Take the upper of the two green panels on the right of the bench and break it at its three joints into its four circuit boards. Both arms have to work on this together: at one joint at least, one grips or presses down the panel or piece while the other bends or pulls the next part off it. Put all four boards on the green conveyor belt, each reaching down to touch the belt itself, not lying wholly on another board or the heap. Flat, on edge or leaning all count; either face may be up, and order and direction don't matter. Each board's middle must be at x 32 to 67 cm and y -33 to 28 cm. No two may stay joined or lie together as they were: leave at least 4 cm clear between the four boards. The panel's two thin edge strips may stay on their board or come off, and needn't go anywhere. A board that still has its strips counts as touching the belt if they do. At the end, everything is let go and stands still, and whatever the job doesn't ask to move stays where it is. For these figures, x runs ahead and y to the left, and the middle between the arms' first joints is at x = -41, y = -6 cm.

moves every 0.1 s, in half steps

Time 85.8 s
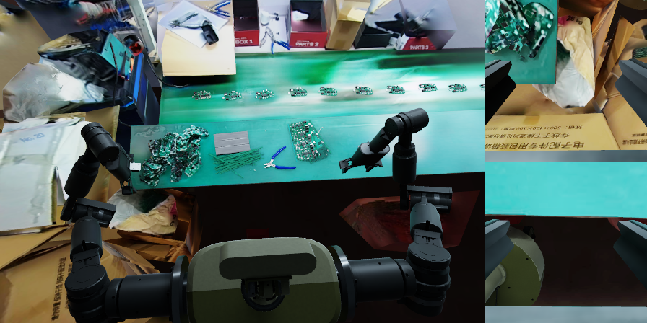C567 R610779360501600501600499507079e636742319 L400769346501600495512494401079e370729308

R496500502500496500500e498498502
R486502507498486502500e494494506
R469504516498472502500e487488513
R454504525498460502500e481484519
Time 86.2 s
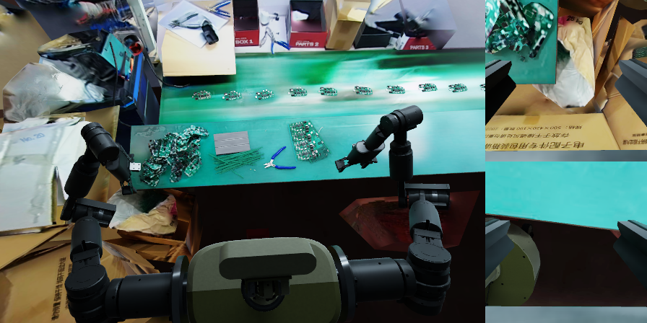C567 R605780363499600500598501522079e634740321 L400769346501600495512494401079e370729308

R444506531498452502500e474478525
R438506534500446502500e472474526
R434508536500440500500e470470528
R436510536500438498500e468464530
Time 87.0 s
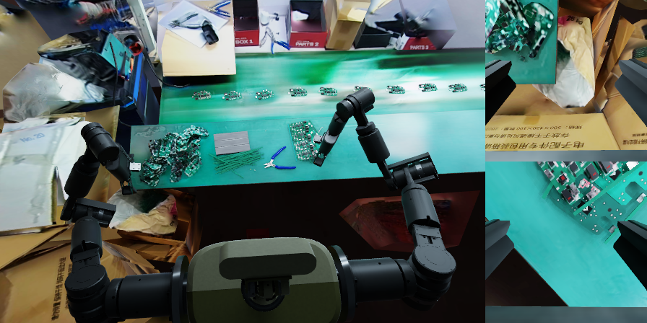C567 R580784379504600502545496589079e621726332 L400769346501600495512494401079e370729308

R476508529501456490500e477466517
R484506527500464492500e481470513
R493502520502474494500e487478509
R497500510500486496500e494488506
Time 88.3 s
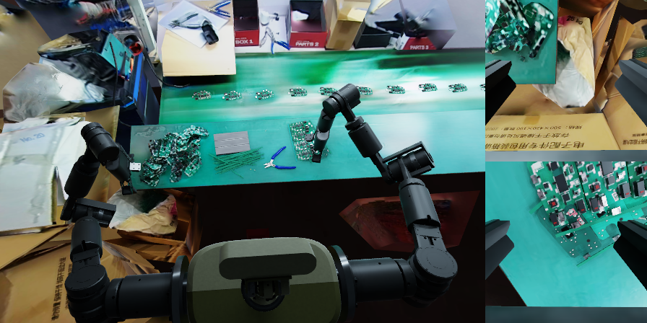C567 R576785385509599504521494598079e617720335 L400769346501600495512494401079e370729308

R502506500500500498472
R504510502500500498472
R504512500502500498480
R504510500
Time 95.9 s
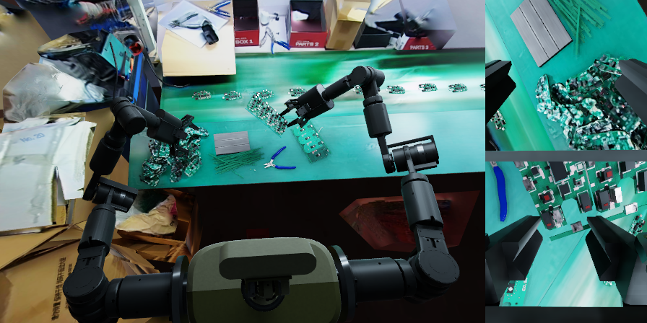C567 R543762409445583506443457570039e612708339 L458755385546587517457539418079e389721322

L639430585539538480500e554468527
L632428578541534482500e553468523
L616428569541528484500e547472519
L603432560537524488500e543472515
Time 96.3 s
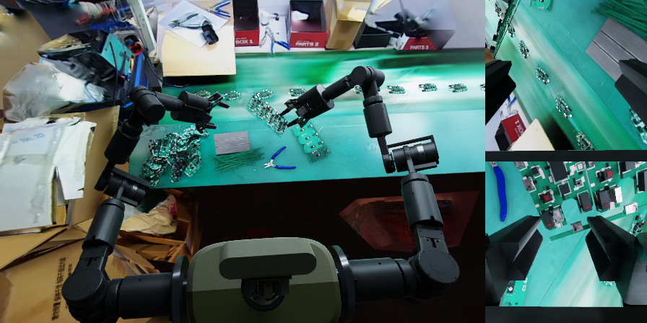C567 R543762409445583506443457570039e612708339 L485740401562573528446566447079e400715327

L587440547533522492500e539472512
L570450538528516494500e532478508
L550464527520510495500e524486505
L527478514510506497500e514490503
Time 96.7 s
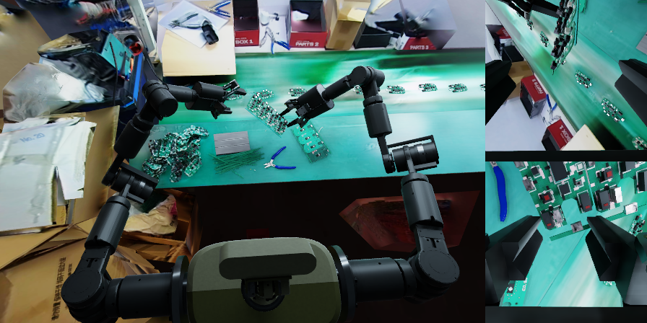C567 R543762409445583506443457570039e612708339 L499730409568565534444576467079e406710329

L510492505e504496500
hold
hold
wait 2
L506506504506504500464
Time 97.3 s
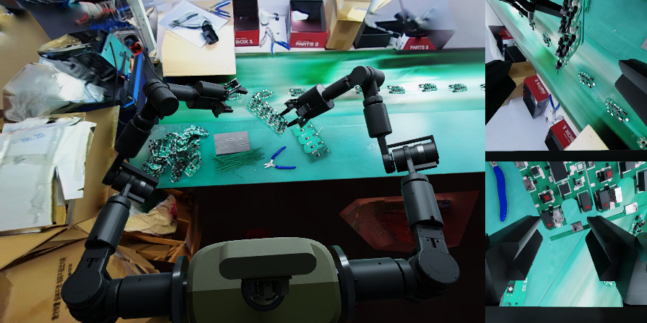C567 R543762409445583506443457570038e612708339 L500730409569564534444577469075e407710329

L514514507512508499464
L516518507512508497473
L516520507510510497493
L515518509512510497506
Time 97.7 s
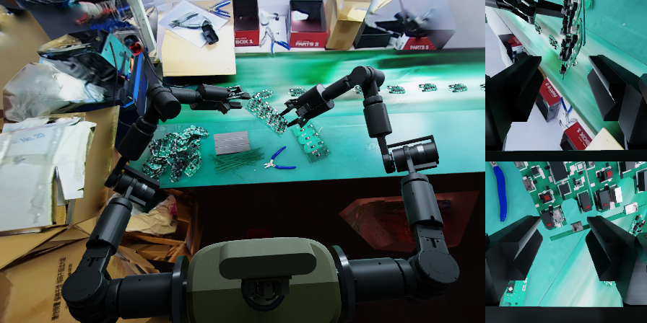C567 R543762409445583506443457570038e612708339 L503733411572560535443580481040e407714328

L515518509512508497500
L516518507512510497500
L518518507512510497500
L518516507508508496488
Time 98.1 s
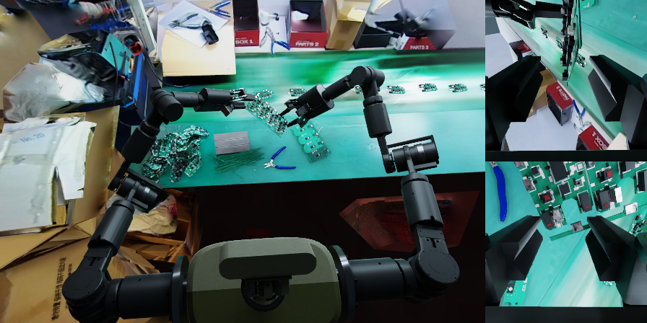C567 R543762409445583506443457570038e612708339 L507737413576555535444583493039e409718327

L517516509506506496488
L519514509504504498491
L520514507504504498500
L520514507506504498500
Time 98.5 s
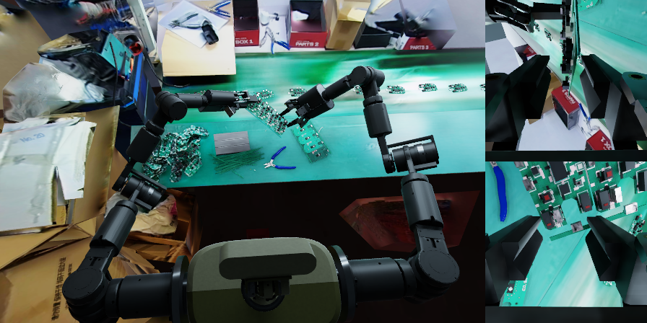C567 R543762409445583506443457570038e612708339 L511740415578552534445584499026e411719327

L520514507506504498500
L510508505502502498473
L502500502500500500473
L500500500500500500484
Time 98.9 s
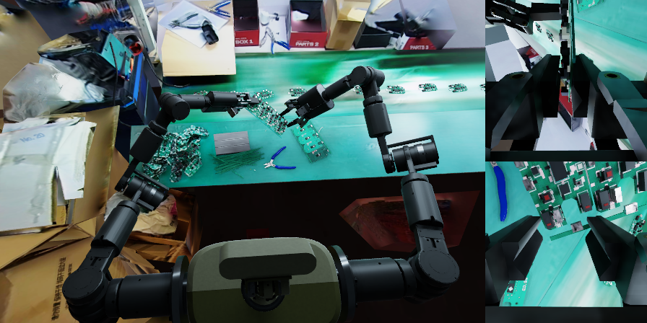C567 R543762409445583506443457570038e612708339 L513741415579551534446584502008e413719327

L500500500500500500492
L500500500500500500492
L500500500500500500492
L502498500505504512492
L504496500510506527492
L504492500512506531492
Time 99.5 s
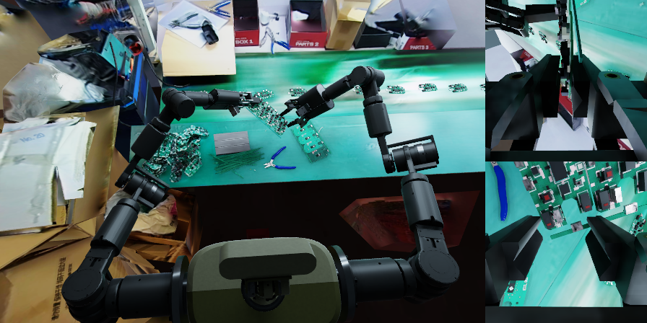C567 R543762409445583506443457570038e612708339 L513741415574558534436577507008e416713328

L506492500512508531492
L506492500512508531492
L506492498514508531492
L498490502509504517492
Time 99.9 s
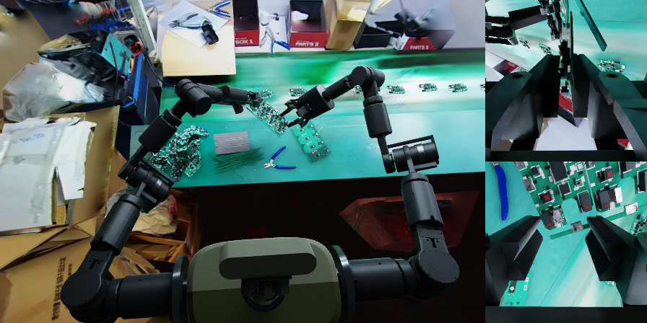C567 R543763408445583506443458570038e612708339 L514739416562570537422560517008e421703330

L490488507
L481484511
L475478513
L471474516
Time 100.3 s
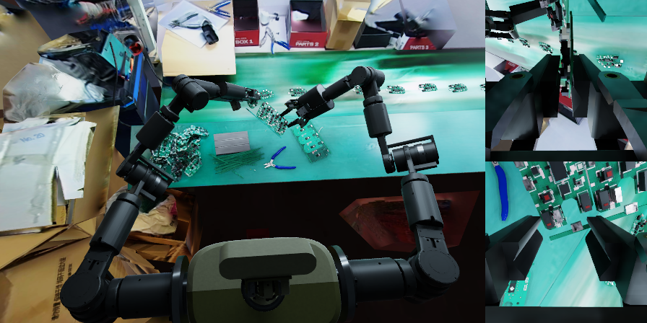C567 R543762408445583506443458570038e612708339 L511736417562570536422560518008e421699330

L467470518
L473474516
L477480513
L488488505
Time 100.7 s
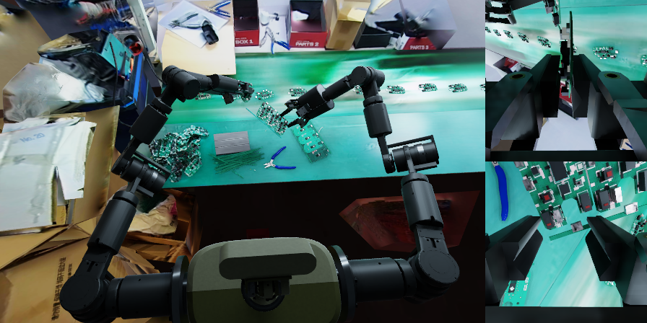C567 R543762408445583506443458570038e612708339 L506731420562570537422560518008e420694331

L498496502
hold
hold
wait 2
L496504504498498500492e502498500
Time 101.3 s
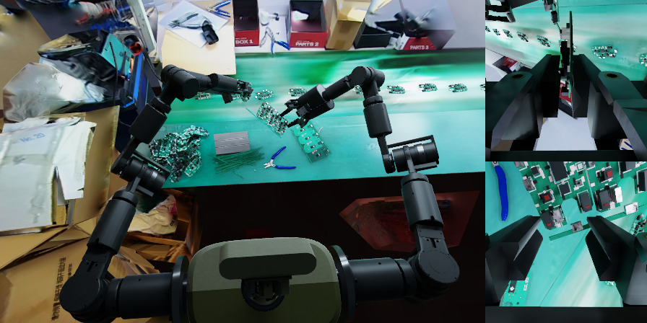C567 R543762408445583506443458570038e612708339 L505731421561570537422560517008e420694331

L485518517494488498492e502504500
L472534532490476495492e500516500
L457552544486468495492e500524498
L443568551484460493492e500532498
